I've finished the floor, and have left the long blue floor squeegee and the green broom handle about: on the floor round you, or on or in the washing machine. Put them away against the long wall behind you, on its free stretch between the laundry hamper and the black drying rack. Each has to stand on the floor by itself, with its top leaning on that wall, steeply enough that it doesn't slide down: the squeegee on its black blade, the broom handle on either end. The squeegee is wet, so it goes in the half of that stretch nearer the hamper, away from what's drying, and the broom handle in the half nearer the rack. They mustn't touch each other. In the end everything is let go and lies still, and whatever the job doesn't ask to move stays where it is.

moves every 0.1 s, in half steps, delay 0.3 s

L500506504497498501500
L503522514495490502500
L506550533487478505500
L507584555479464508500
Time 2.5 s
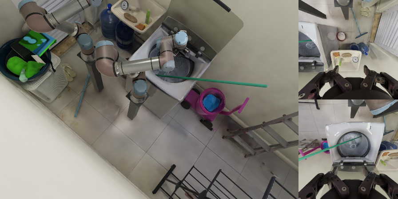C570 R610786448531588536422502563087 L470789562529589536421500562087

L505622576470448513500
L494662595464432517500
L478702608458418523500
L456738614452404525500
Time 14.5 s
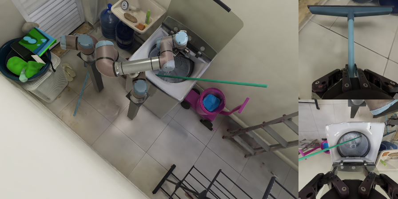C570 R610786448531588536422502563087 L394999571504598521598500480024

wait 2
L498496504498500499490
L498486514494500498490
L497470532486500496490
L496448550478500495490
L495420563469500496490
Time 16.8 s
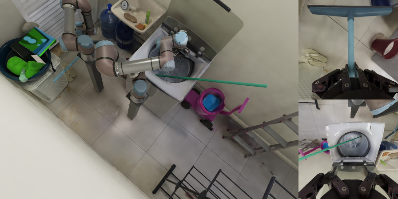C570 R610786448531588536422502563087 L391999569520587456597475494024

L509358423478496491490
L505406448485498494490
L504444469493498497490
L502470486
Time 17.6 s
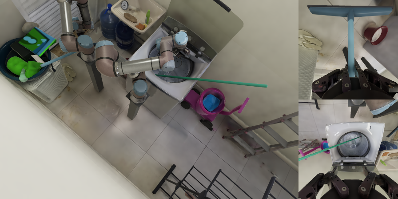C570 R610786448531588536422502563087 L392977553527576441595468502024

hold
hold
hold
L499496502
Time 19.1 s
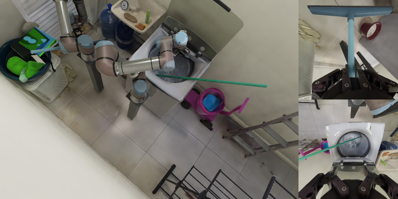C570 R610786448531588536422502563087 L388955549534567434592463510024

L483296428476488481490
L487286418474488478490
L491260403473484476490
L495308420478488480490
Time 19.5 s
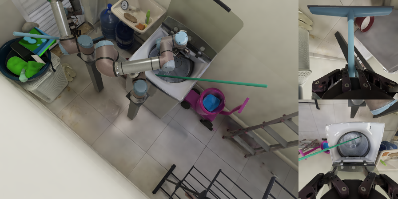C570 R610786448531588536422502563087 L384928540543555429588457520024

L501296411478486480490
L506292405477486477490
L511274394476484475490
L517266388477484473490
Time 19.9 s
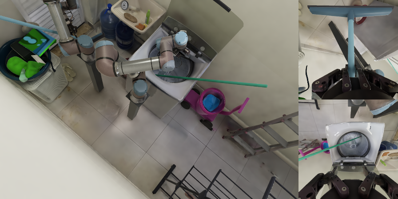C570 R610786448531588536422502563087 L383902531552544426583452530024

L522272388479484474490
L526288394481484474490
L528310403482486477490
L527338416484488480490
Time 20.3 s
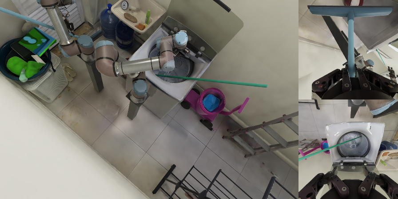C570 R610786448531588536422502563087 L384876519560531426576448540024

L523372431487490484490
L517408449492492488490
L511442468495496491490
L508466482498498495490
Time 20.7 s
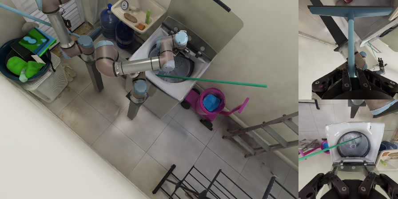C570 R610786448531588536422502563087 L386854508566520428569445548024

L504482491
L502492494
L501496498
hold
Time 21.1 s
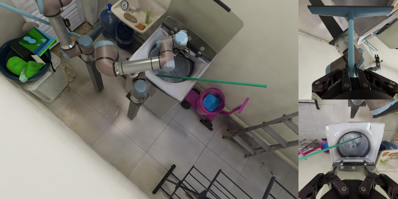C570 R610786448531588536422502563087 L388844502569515429565444552024

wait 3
L497502497500498500490
L490508487502494501490
L481514472503488503490
L470522453505480504490
L462532432507470505490
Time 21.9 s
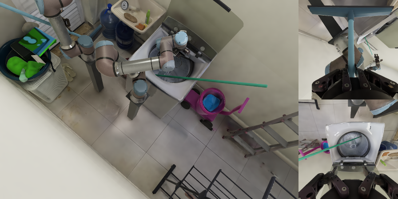C570 R610786448531588536422502563087 L389843502570514430564443552024

L456540409508462508490
L455546387511454509490
L459552367511448511490
L468558350512444514490
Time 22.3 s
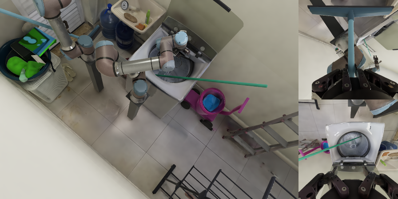C570 R610786448531588536422502563087 L385845497575516435561443556024

L481560335510440517490
L499564324509436519490
L517564318507434520490
L537564316504432521490
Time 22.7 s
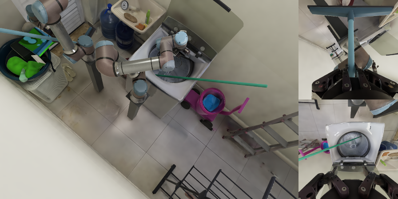C570 R610786448531588536422502563087 L380851482585522453550443565024

L556562322502432520490
L575560330500434520490
L589558342498436519490
L599552360497440518490
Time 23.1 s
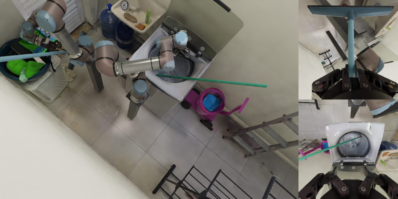C570 R610786448531588536422502563087 L381858460593530478536444575024

L603548376495444517490
L600542397494450515490
L592536417493458512490
L579528438494466508490
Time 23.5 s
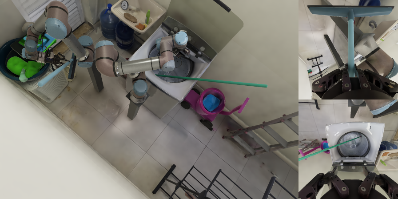C570 R610786448531588536422502563087 L391865441593538504519446582024

L560520456495476507490
L540512473497484503490
L522508485497490501490
L512504492
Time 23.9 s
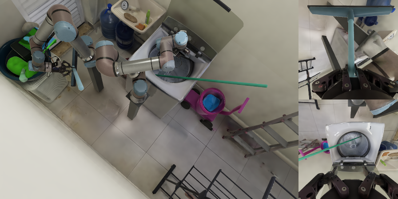C570 R610786448531588536422502563087 L402870430588543519506449586024

L504504495
L503502499
L501502498
hold
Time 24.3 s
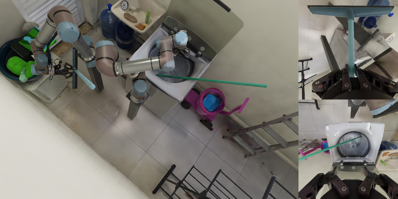C570 R610786448531588536422502563087 L405871427587544524502450586024

hold
L499504497501500503490
L494516493502500505490
L490534483506500511490
L486558472510502517490
L480582459513502525490
L478606445515502530490
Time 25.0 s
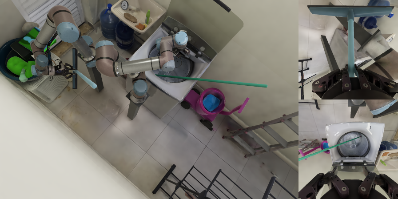C570 R610786448531588536422502563087 L406872427586544524502450587024

L477628432517502538490
L478644419517504542490
L481660407516506548490
L486670396516508550490
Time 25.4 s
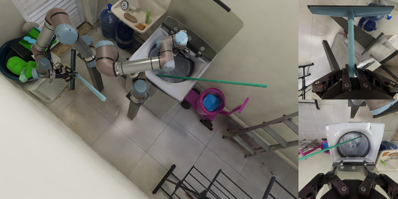C570 R610786448531588536422502563087 L404881422582551526507446584024

L494678387512512553490
L505682380510514554490
L517682374505516554490
L530678374501518553490
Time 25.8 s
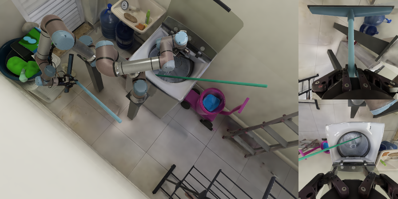C570 R610786448531588536422502563087 L401900412572564529518443580024

L543674375498520551490
L554666378493522547490
L565654384491522542490
L574642392488522538490
